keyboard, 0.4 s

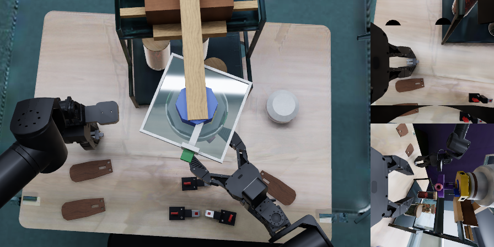R 37 1086 182, -66 21 72, 74 0 68, 79. L -242 1191 211, 8 100 2, 8 1 -100, 27. Camera 1206, 0 98 20, 100 0 0

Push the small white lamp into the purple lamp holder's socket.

L> x15
